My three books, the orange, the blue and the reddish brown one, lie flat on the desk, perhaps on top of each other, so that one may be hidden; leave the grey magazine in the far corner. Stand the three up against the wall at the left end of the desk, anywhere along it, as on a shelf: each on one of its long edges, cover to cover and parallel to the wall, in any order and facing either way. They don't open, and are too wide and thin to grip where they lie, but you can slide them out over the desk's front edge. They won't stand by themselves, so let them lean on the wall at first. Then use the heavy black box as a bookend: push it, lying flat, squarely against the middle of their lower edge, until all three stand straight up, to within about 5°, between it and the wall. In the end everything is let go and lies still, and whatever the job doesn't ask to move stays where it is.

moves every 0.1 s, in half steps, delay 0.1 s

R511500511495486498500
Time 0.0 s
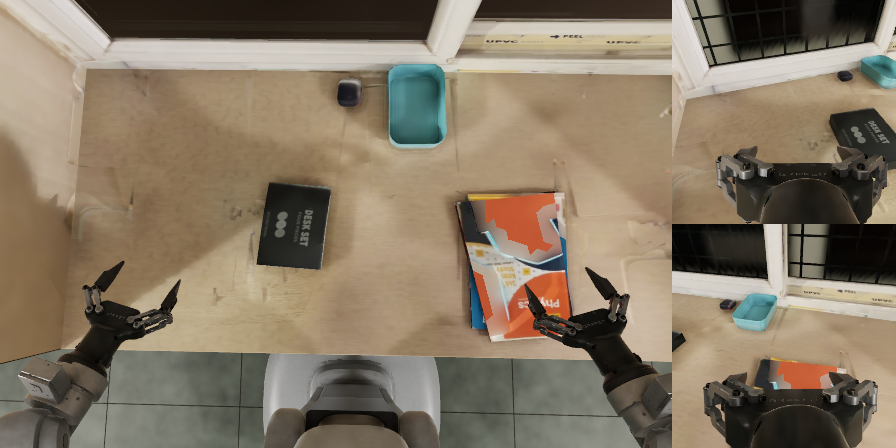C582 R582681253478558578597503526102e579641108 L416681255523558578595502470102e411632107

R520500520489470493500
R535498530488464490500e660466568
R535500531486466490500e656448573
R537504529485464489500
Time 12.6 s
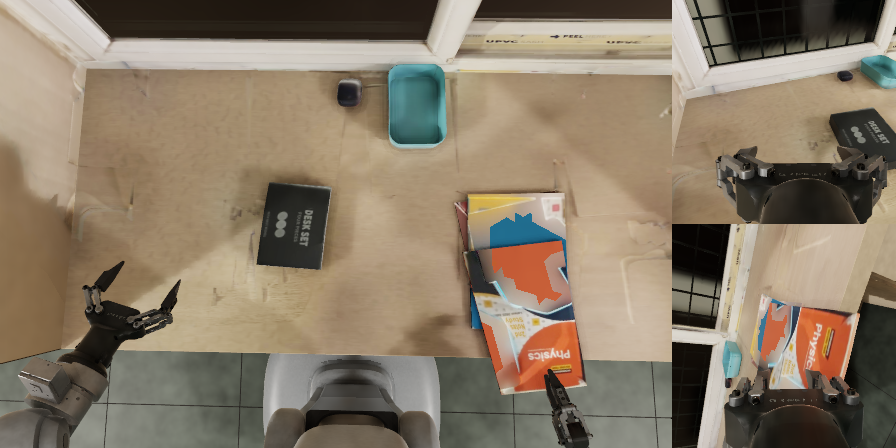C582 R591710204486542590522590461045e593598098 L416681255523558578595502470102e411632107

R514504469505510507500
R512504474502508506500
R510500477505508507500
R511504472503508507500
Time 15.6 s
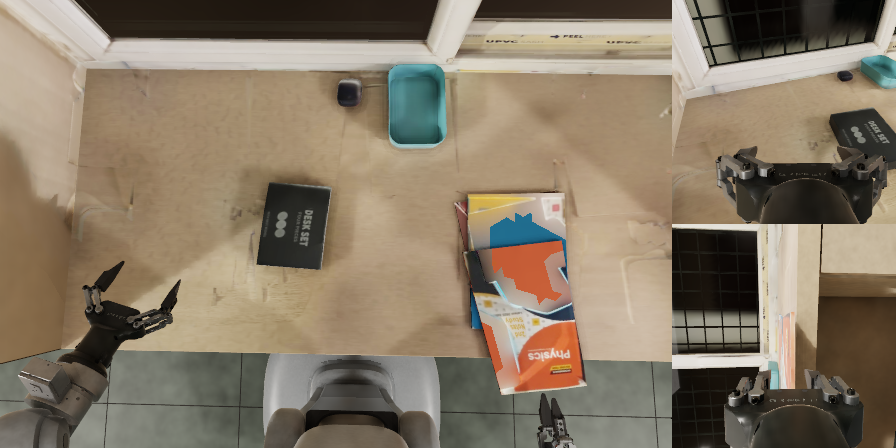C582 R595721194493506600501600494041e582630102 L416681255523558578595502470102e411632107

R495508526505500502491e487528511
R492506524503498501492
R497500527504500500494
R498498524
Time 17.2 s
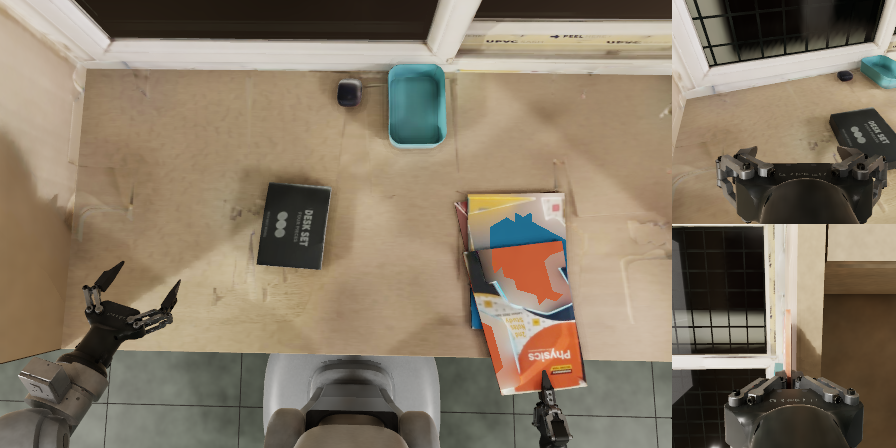C582 R594722205493500600500600500006e580638106 L416681255523558578595502470102e410631108

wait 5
R500480504 L515488490494510489492
R499462509 L530478478488522481492
R501438513 L524478478489522483485e429454516
R497426516502496499496 L520482480487518483489e429444516
R497432514 L516488481489516487493
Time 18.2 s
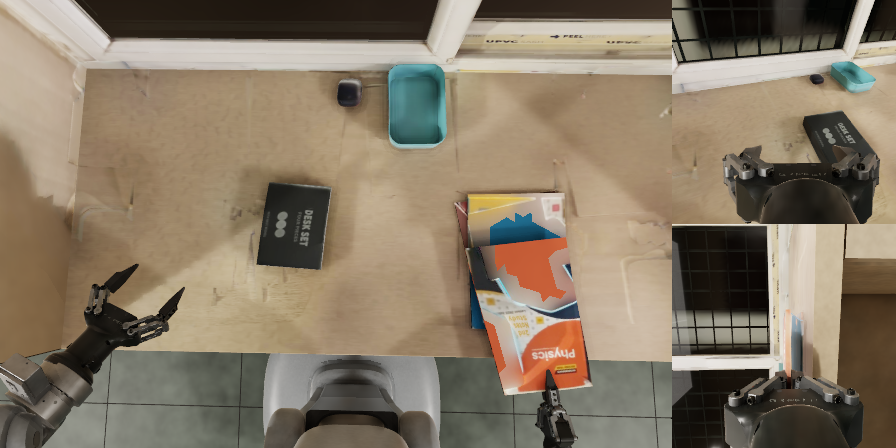C582 R594715207493501600500600499006e581632103 L422676252541559570590487458089e401626110

R482438520505488496496 L515486484491516488490
R467440525507480495496 L519484482490516485491e446450521
R466444528507478495496e516478496 L517484483491514486494e440438523
R459452528509476495496e518488502 L518488480488516485490
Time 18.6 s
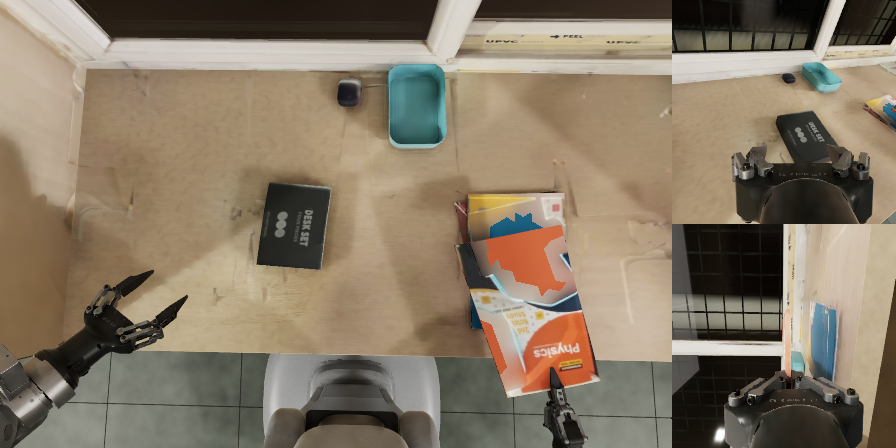C582 R589703211483498599502600502006e585625101 L427672248555558560582475449078e390618114

R451454529510472492496 L526484479488520481492
R460464524508476493496 L517488487492514486494e454454532
R460464524509476495496 L517490487491512486492e451444536
R452462527508472493496 L527490481487518483493
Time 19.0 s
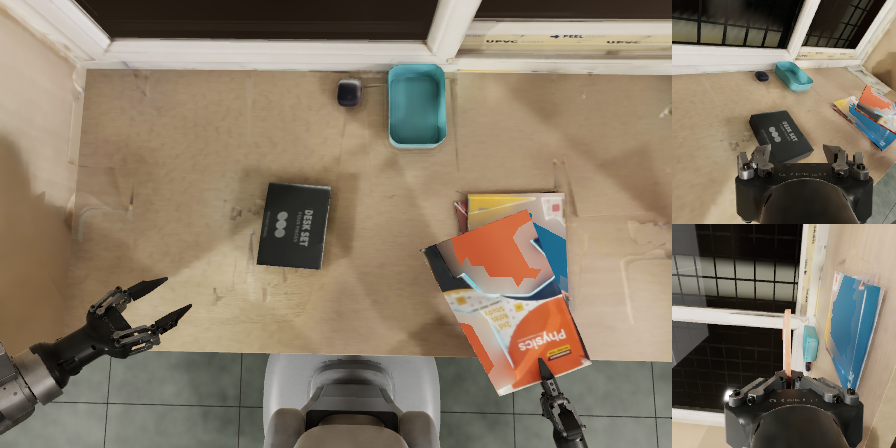C582 R581695216466495594506599508006e590623102 L433669244569554549572462442069e381610120

R460464524507478495496 L521490488491514486495
R460462524509476495496 L522492490490512485493e463468544
R452462525510470492496 L533488485488516479494e454462558
R465466522509476495496 L524498489491514486500
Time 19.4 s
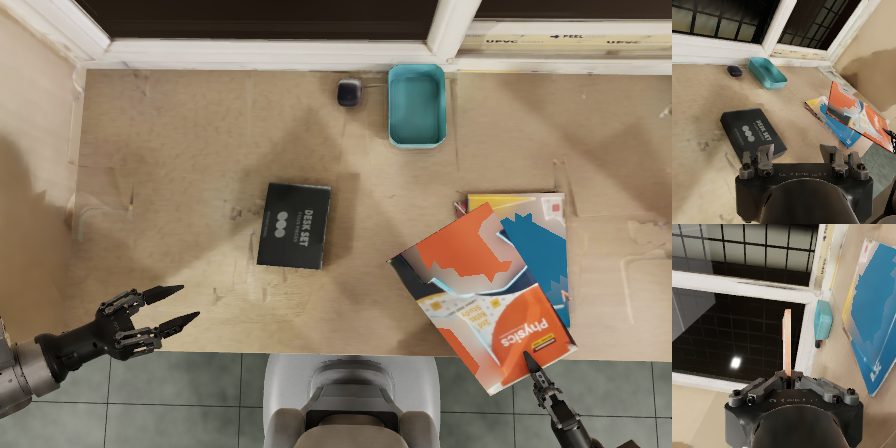C582 R572689220450492586509599514006e597622106 L439666241580548536559449438060e373603129

R466464524509476495496 L524500491489512483495
R454460524510468492496e538502528 L540492487486516475500
R467466521509478495496e525502521 L523498493492512484500e470480552
R474466521508480493496 L526500496492510484500e471476560
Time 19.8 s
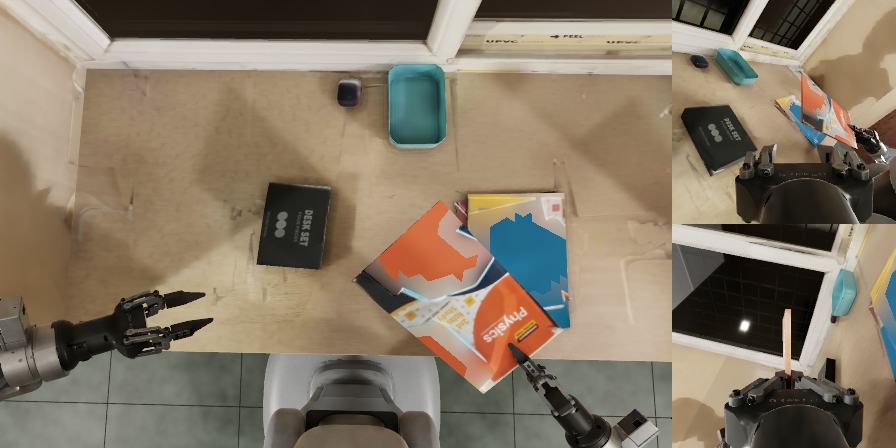C582 R564682224434491575511597522006e605622111 L446664239589538524544437436054e366600140

R462464519509470490496 L540500491487514477500
R455450523513462489496 L551502489483518472500
R457448523513464489496 L549506494483516472500
R458450520515464488496 L550508496483516472500
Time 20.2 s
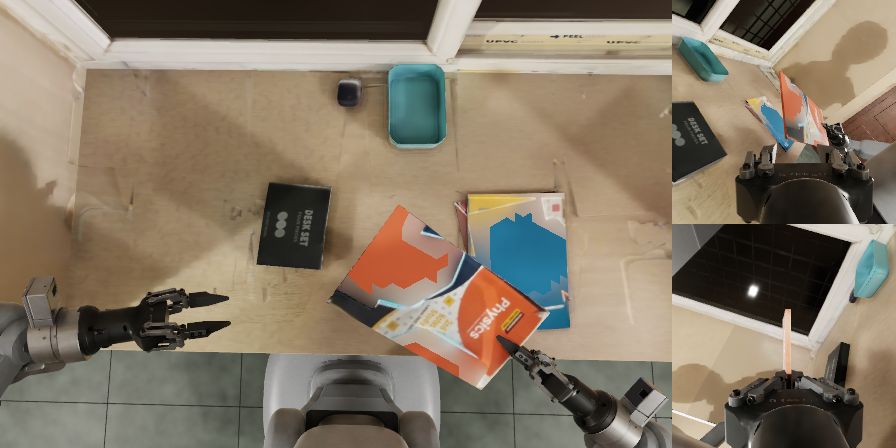C582 R556675228419492559512595530006e613621119 L455663238597523511525425439054e360597159

R460454519515464488496 L552510495483514472500
R462452519513464489496e568476583 L552512495484514476500
R464452518513464489496e571466591 L552514491484516476500
R463458514510466488496 L554512490487512483490
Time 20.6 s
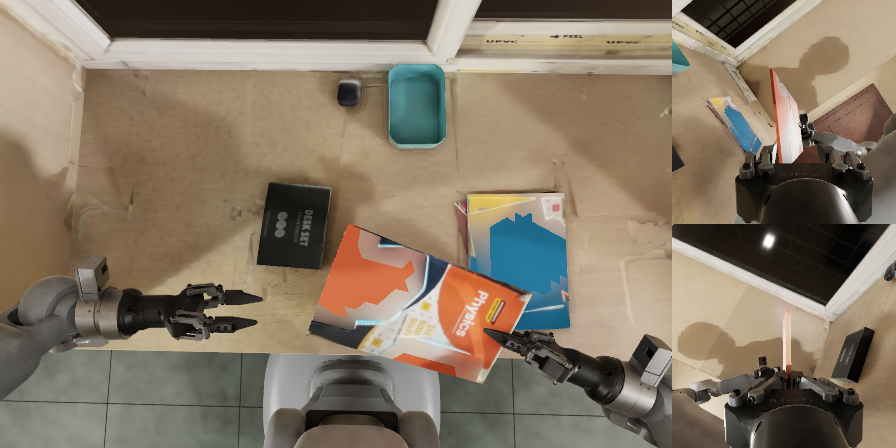C582 R548666232407495536511590541006e625618132 L467663238600502500502416446054e358591190

R466466513509472490496 L548512490491508493490
R469472509508476493496 L541502495495504493492
R483484506505486496496e529468555 L526500496498502494500e521500550
R482492505502494499496e524468540 L520500497499502498490e516494537
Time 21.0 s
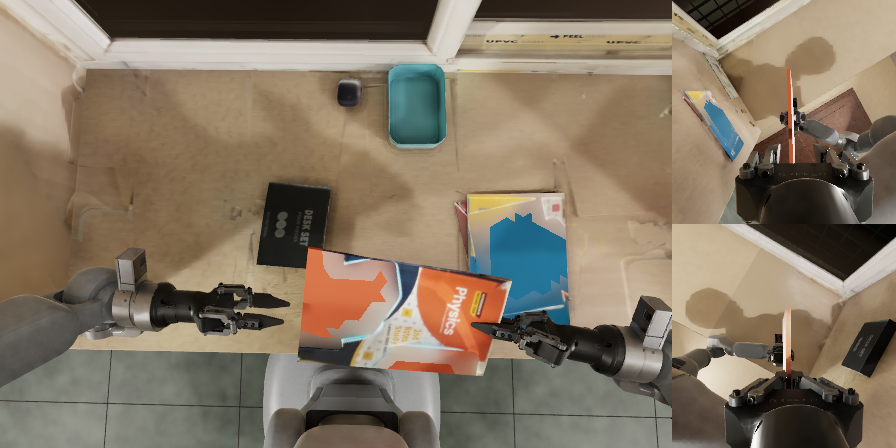C582 R542660234402500519509587549006e633615145 L476664237600495495493414450044e363591210

R478500500 L520500497500502500491
R477496500 L521496499500500500494
R482494505 L518498497
R484494504500498500496e510488520 L515498499e510494522
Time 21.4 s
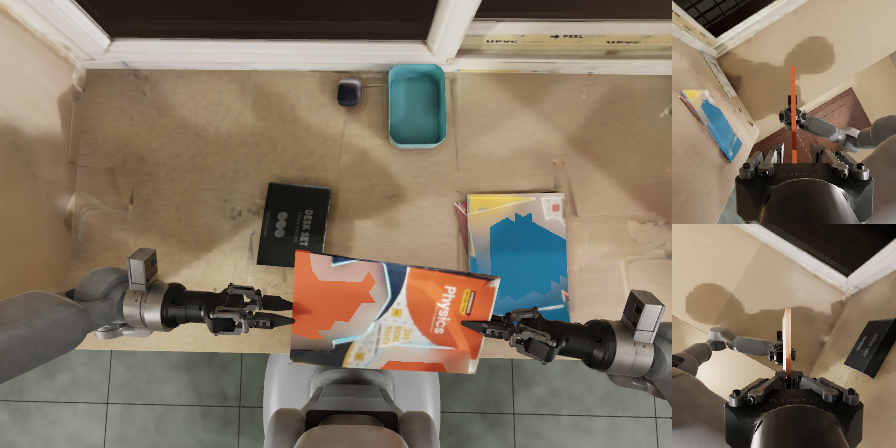C582 R539660235401500517509587549006e635612150 L479664236600495495493413451035e365591215

R486496503e510486522 L515498499e511494524
R487496501 L511498496
R487498501 L512498498
R488496502 L512498498
